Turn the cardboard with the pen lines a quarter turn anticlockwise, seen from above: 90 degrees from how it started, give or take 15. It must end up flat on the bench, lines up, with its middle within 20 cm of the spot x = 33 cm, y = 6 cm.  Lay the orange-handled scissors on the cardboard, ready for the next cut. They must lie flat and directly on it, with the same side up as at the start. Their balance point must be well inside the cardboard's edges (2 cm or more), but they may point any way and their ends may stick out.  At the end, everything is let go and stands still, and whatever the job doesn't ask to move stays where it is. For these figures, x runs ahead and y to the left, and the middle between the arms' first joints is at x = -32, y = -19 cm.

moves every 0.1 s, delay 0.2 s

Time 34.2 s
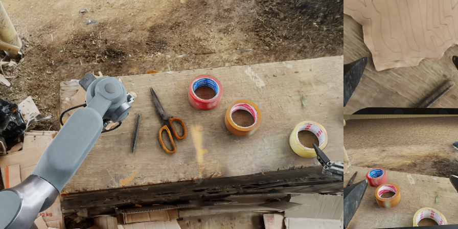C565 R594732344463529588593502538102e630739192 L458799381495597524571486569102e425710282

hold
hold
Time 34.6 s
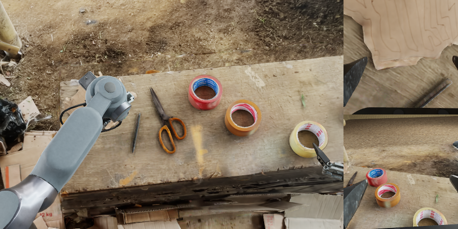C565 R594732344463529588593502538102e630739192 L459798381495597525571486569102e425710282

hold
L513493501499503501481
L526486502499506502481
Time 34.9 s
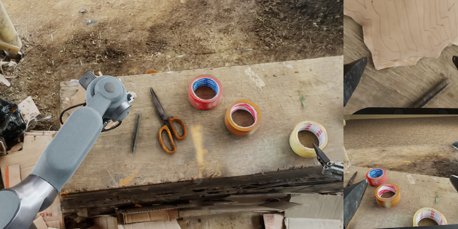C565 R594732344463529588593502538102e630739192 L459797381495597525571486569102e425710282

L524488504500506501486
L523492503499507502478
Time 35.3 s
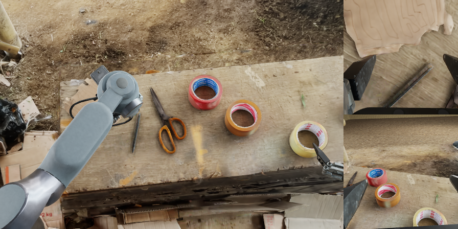C565 R594732344463529588593502538102e630739192 L466793382495597524575487565084e428708285

L532495504498508504478
L530498504499508504480
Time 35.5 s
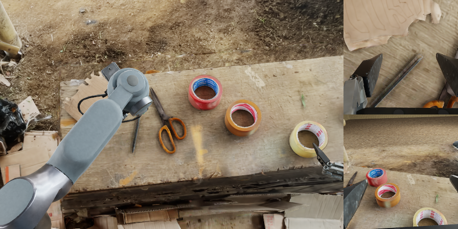C565 R594732344463529588593502538102e630739192 L473792382494597523580491559067e432707289

L527499503499508503487
L516500502499505502500
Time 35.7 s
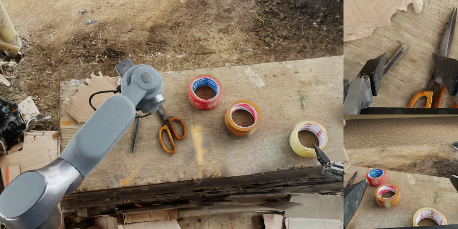C565 R594732344463529588593502538102e630739192 L478791383493597522583493556060e436707291

L511502503499504502500
L511505502499504502500
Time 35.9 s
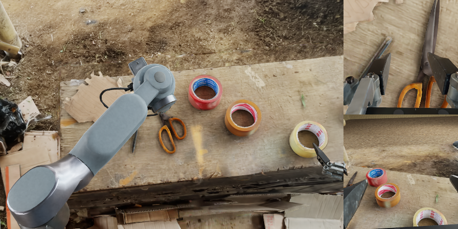C565 R594732344463529588593502538102e630739192 L486790383493597522587495550047e440706294

L513505502500503502500e510493507
L509504502500502502500e508492506
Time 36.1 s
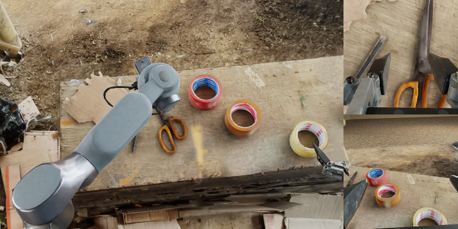C565 R594732344463529588593502538102e630739192 L488791384492597521588497547047e443706295

L506502502500502502500
L506502502500502501500
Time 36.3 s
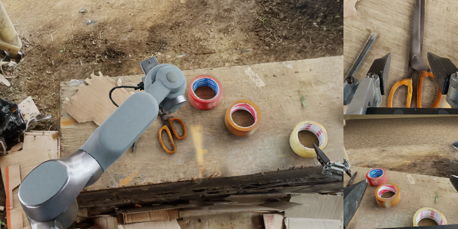C565 R594732344463529588593502538102e630739192 L491792384492597521589497546047e444705296

L506503502
L505503502500502501500
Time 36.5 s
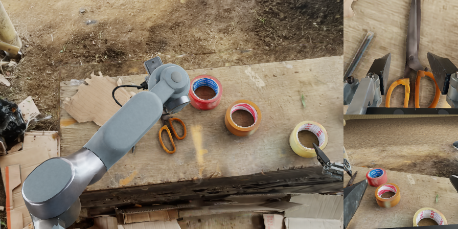C565 R594732344463529588593502538102e630739192 L492792384491597521590499544047e446704297

L505503501
L504502501500502500500
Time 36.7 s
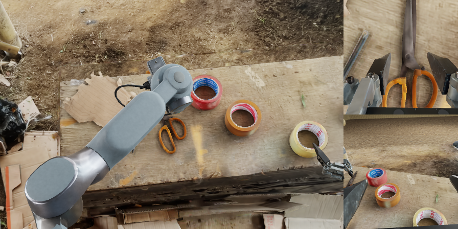C565 R594732344463529588593502538102e630739192 L494792384491597521590499543047e447704297

L501502501e502495502
L498501501e501495502
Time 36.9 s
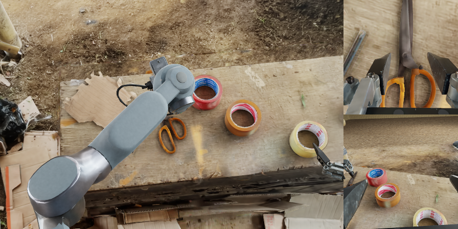C565 R594732344463529588593502538102e630739192 L495793384491597521591499542047e448705298

L497500502
L498500501
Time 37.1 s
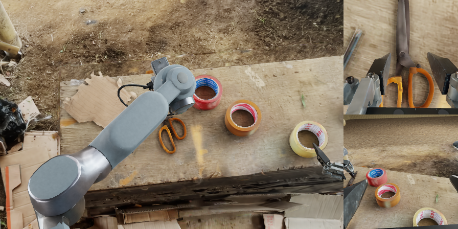C565 R594732344463529588593502538102e630739192 L496793384492597521591499541047e448704298

L498501501
hold
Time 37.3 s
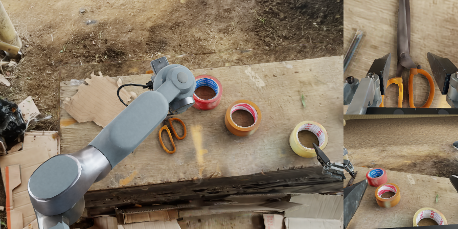C565 R594732344463529588593502538102e630739192 L495793384491597521591499541047e448703298

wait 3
L499505499
L498509498500499501500
L497511496
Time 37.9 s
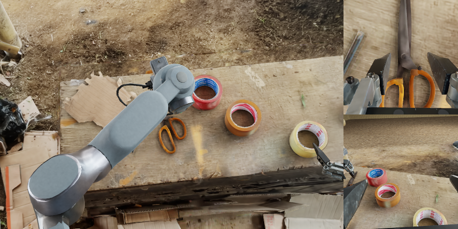C565 R594732344463529588593502538102e630739192 L495793385491597521591499541047e448703298

L498509497
L499508498
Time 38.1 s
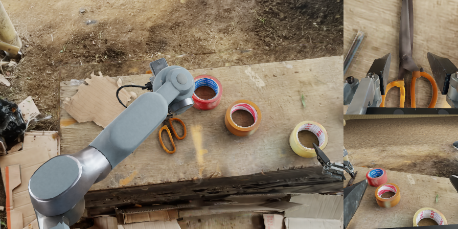C565 R594732344463529588593502538102e630739192 L494795384490597522591500542047e448704298

L499505498
L499506499
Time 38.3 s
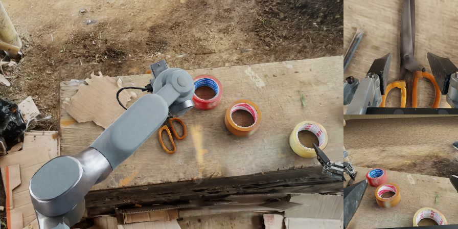C565 R594732344463529588593502538102e630739192 L494796384490597522591500541047e448705298

L499507500
L499507499
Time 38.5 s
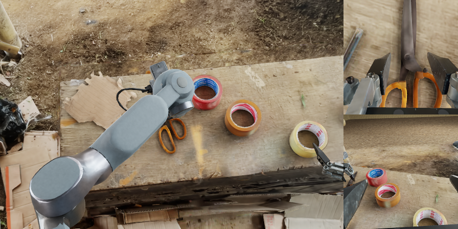C565 R594732344463529588593502538102e630739192 L494797384490597521591500542047e448705298

L501504498499500500463
L502501499500500500463
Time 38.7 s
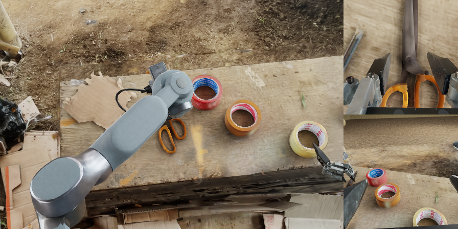C565 R594732344463529588593502538102e630739192 L494799384490597522591500542047e448706298

L502500499500500500474
L501501499500500500492
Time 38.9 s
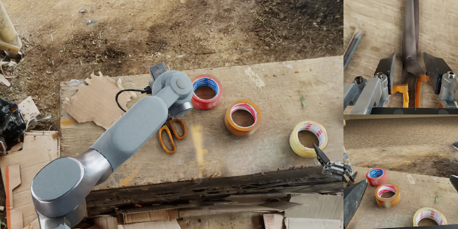C565 R594732344463529588593502538102e630739192 L494799384490597521591500542027e449706298

L501501499500500500492
L501501499500500500492
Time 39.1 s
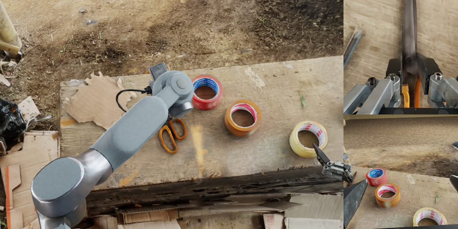C565 R594732344463529588593502538102e630739192 L494799384490597521591500542019e449706298

hold
hold
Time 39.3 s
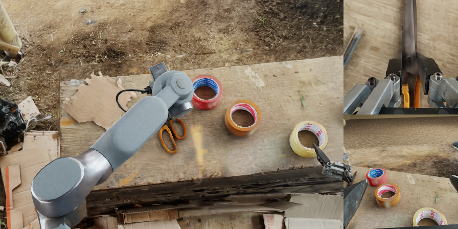C565 R594732344463529588593502538102e630739192 L494799384490597521591500542019e449706298

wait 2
L495491501
L491481502
L478477508
L470479513
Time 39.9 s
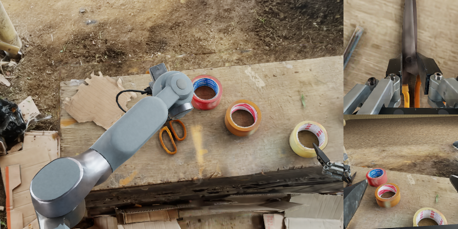C565 R594732344463529588593502538102e630739192 L493798383490597521591501542018e448705297

L468485512
L468489512
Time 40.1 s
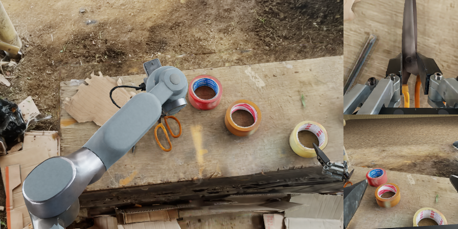C565 R594732344463529588593502538102e630739192 L488794384490597521591501541018e445703297

L466491513
L461493514
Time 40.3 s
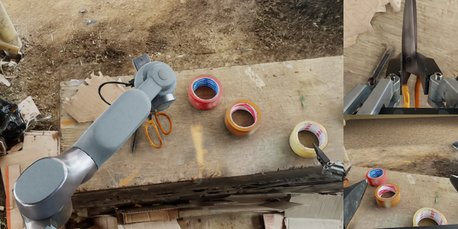C565 R594732344463529588593502538102e630739192 L482792386490597521591501541018e442702296

L474493510
L475496509
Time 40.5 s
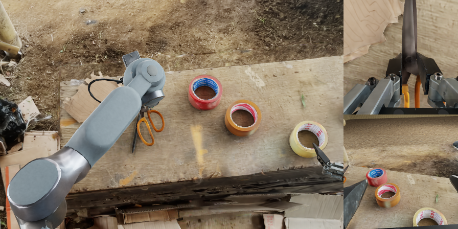C565 R594732344463529588593502538102e630739192 L478792387491597521591500541018e440701295

L471497511
L458498513
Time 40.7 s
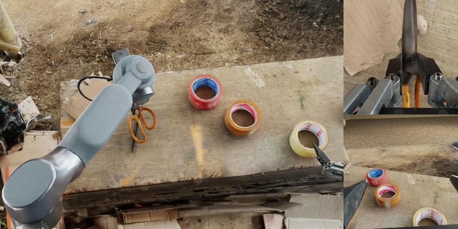C565 R594732344463529588593502538102e630739192 L471792389490597521591500541018e438700294

L471497510
L476499509
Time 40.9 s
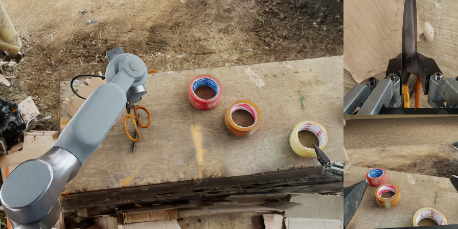C565 R594732344463529588593502538102e630739192 L465792391491597521591500541018e437700294

L477500510
L472500509e500490503
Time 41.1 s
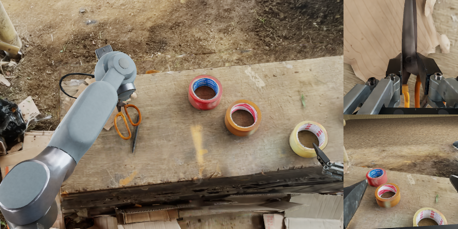C565 R594732344463529588593502538102e630739192 L460793392490597521591500541018e436700294

L476500508e501489503
L481497507
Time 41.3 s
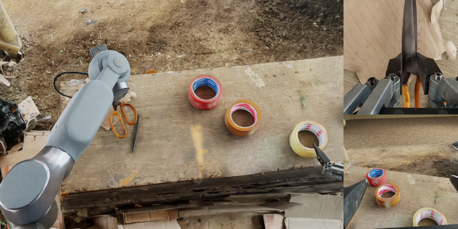C565 R594732344463529588593502538102e630739192 L456794394491597521591500541018e436699294

L487500506
L491502505
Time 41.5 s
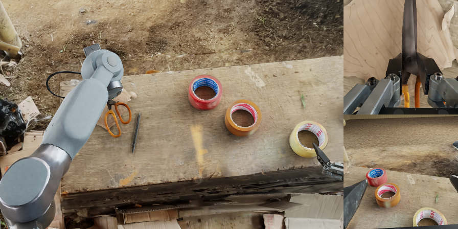C565 R594732344463529588593502538102e630739192 L453794394491597521591500541018e436698294

L492503504
L492503503e504494504
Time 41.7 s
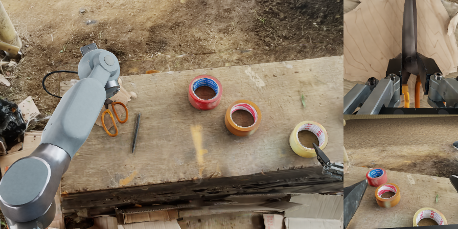C565 R594732344463529588593502538102e630739192 L450795395490597521591500542018e437698294

L493502504e505492504
L491499505
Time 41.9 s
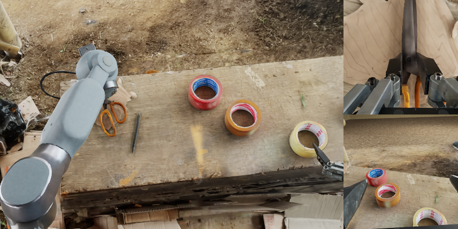C565 R594732344463529588593502538102e630739192 L449796395491597521591500542018e437698294

L494499504
L498500503
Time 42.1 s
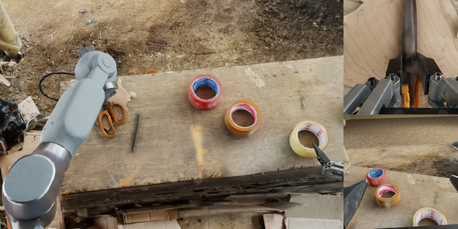C565 R594732344463529588593502538102e630739192 L448798395490597521591500542018e438697295

L498500503
L498500502
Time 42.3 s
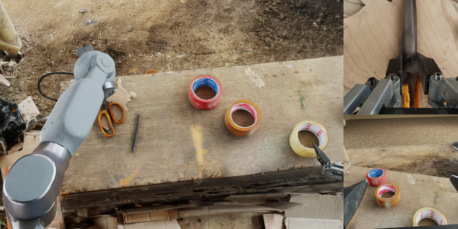C565 R594732344463529588593502538102e630739192 L447798396490597521591500542018e438697295

L498500501
hold
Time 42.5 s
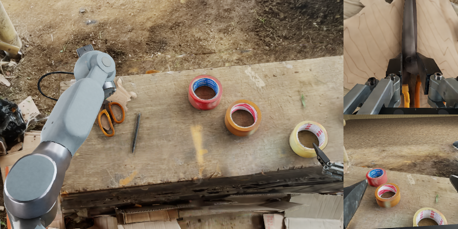C565 R594732344463529588593502538102e630739192 L447798396490597521591500542018e438697295

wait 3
L499500500499500500528
L499500500499500500528
